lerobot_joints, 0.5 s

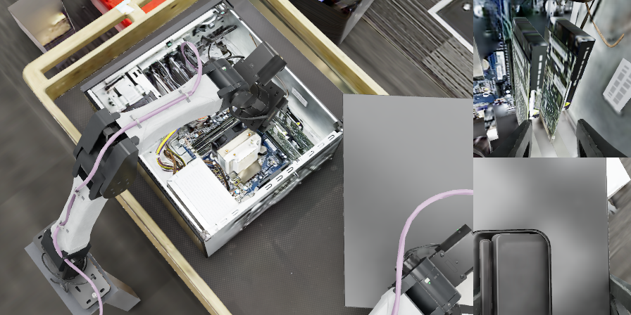R joints -3 121 125 -70 17 39, 488 -304 244, 38 -31 -87, -70 -71 -5, 75. L joints -3 126 111 -49 13 -98, 529 164 149, 42 -25 -87, 91 10 41, 32. Camera 143 -144 1202, 23 26 -94, 75 -66 0
{"right_j1.pos": -2.9, "right_j2.pos": 120.6, "right_j3.pos": 124.9, "right_j4.pos": -69.9, "right_j5.pos": 16.8, "right_j6.pos": 38.9, "right_grip.pos": 84, "left_j1.pos": -2.6, "left_j2.pos": 125.9, "left_j3.pos": 110.7, "left_j4.pos": -48.6, "left_j5.pos": 13.4, "left_j6.pos": -98.4, "left_grip.pos": 35}

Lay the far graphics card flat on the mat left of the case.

{"right_j1.pos": -2.9, "right_j2.pos": 120.6, "right_j3.pos": 124.8, "right_j4.pos": -68.3, "right_j5.pos": 16.8, "right_j6.pos": 39.0, "right_grip.pos": 40, "left_j1.pos": -2.7, "left_j2.pos": 125.1, "left_j3.pos": 113.1, "left_j4.pos": -46.2, "left_j5.pos": 12.8, "left_j6.pos": -98.3, "left_grip.pos": 36}
